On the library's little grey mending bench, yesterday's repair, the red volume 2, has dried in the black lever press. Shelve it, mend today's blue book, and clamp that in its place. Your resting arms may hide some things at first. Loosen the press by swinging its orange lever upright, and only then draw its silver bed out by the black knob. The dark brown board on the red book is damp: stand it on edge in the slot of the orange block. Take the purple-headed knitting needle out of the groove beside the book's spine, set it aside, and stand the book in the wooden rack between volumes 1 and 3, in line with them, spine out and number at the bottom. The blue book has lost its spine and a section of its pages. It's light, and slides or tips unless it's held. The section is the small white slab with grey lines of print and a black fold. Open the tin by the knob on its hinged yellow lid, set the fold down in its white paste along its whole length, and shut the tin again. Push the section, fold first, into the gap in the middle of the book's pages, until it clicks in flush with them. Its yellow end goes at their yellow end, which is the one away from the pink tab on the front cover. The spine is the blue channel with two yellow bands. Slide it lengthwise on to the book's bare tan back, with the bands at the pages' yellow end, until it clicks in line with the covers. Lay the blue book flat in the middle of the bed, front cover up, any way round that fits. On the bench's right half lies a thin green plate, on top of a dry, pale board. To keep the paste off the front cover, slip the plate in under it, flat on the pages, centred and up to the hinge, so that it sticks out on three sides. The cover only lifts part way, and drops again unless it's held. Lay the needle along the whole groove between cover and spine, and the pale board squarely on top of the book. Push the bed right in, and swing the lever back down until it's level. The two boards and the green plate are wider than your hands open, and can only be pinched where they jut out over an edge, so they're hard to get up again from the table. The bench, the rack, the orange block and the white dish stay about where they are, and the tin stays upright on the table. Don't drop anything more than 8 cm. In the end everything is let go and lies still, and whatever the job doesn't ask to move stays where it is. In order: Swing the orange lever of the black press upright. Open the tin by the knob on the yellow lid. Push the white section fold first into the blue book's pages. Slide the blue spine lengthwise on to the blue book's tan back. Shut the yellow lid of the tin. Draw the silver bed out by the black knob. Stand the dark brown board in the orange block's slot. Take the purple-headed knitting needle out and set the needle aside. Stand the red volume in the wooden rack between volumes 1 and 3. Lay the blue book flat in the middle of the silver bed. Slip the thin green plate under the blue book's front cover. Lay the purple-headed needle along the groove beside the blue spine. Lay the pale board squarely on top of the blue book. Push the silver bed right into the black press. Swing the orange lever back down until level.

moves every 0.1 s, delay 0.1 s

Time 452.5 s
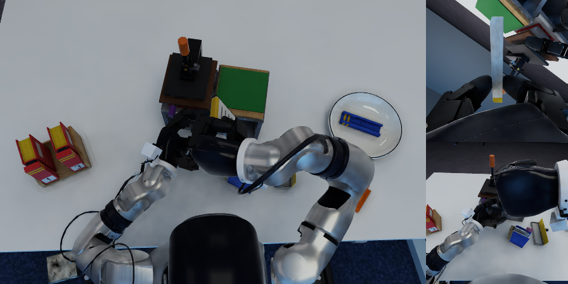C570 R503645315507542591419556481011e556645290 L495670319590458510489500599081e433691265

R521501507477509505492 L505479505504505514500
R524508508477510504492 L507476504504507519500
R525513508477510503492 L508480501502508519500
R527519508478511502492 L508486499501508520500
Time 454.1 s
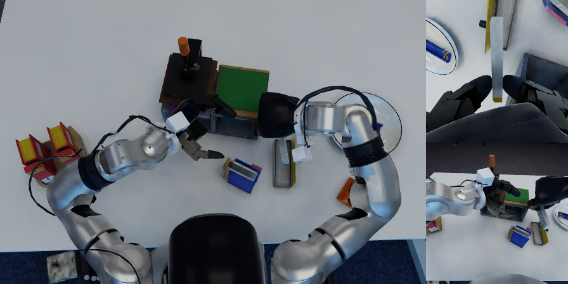C570 R536674323528594522405529494011e568653281 L504660313592529473530495595072e431660286

R516524495489510514492 L505514496505507518490
R513520496491509515492 L504520496505507519492
R508514497494507513492 L503529497506507519494
R505511497497505510492 L503533497507506518500
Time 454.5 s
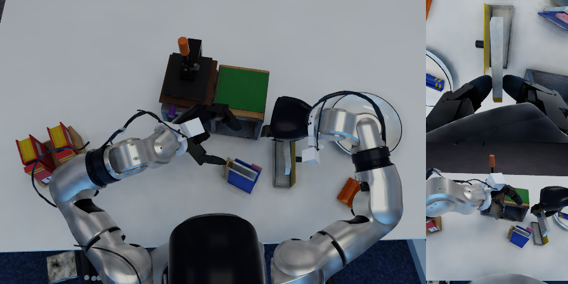C570 R541684321516599505401516502011e570657278 L506666310580549465541499591063e434656288

R502503499500502506492 L502523500506503512500
R500497501501501503492 L501520502506501508500
R499494502 L500519504505500506500
R498494501 L501519504505500505500
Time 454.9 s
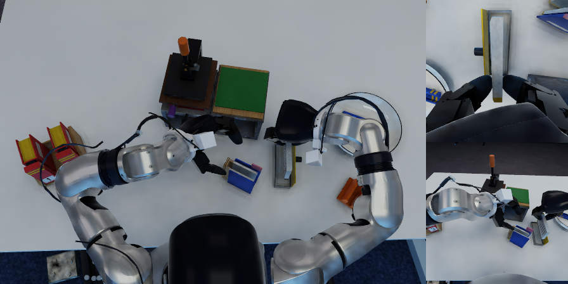C570 R543688321512599502401511505011e571659276 L506676307569562462547502588062e436656290

R498495500 L501515505505500503500
R498495500 L501512505504500502500
R498495501 L501506506504499501500
R498495500 L501505505503499501500
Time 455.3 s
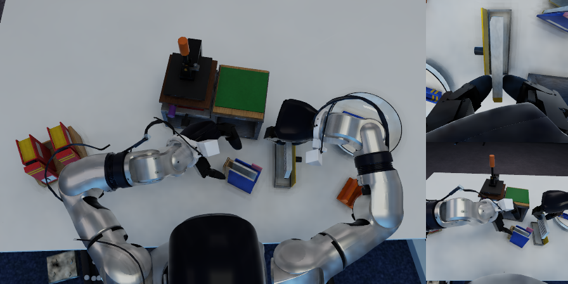C570 R543687321512599502401511506011e571659276 L506682307565567463549501587062e437658290

R498495500 L501505505503498500500
R498495500 L502506505503498500500
R498495500 L502506505503499500500
R498495500 L502506505
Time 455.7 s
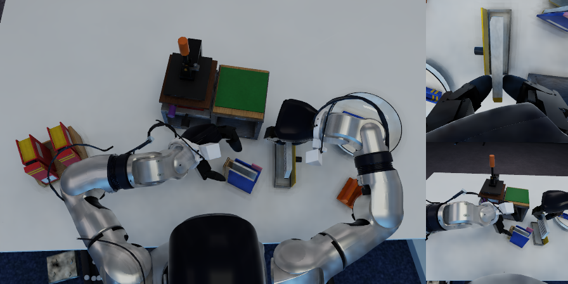C570 R543687321512599502401512506011e571659276 L507685307564568464549501587062e437660290

R498495500 L501504505
R498496500 L501501505
R499497501 L501499506502498499500
R499498501 L501498506502498499500
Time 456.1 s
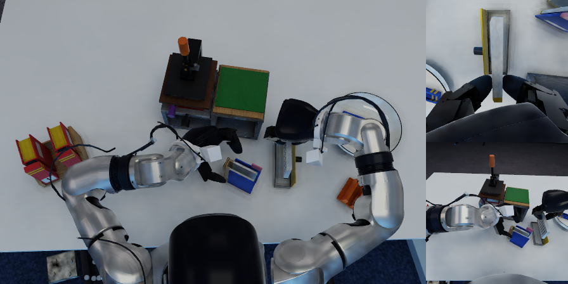C570 R542687321510599502401510506011e571659276 L507687306563569464550501587062e437661290

R500498501 L501498506
L501498506
L501498505
L501498506
L500498505
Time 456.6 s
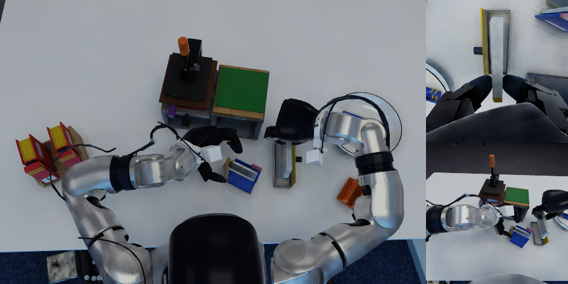C570 R542687321511599502401510506011e571659276 L507687306563569464549500587062e437661290

L500498505
L500498505
L500497506
L500497506
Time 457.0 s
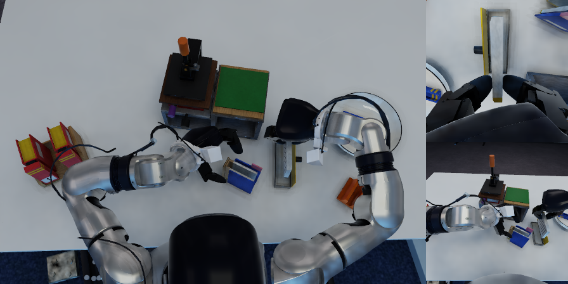C570 R542686321510599502401510506011e571659276 L507687306563569464550500587062e437661290

L500498506
L500498506
L500498506
L500498505
L500498505
L500498504
L500498504
L500498504
L500498505
L500498505
L500498504
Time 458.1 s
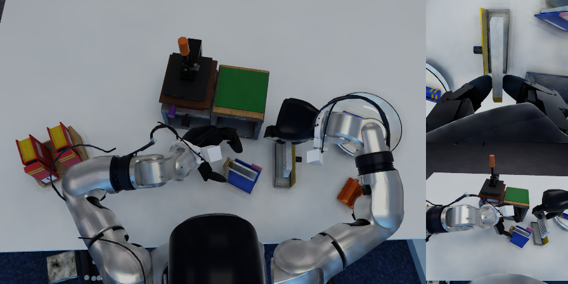C570 R542686321510599502401510506011e571659276 L507687307563569465549499587062e437661290

L501498503
L501498503
L501498502
L500498502
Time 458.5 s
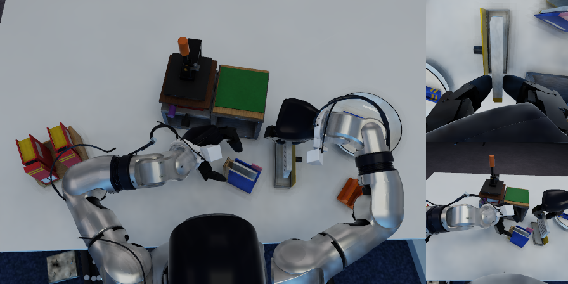C570 R542686321510599502401510506011e571659276 L507687307564569465549499587062e437661290

L500498502
R501510501501501500492 L505503500
R502517502501502500492 L508507498
R504521503501503498492 L509510498
R503517503502502498492 L506510499
R503515502 L506507500
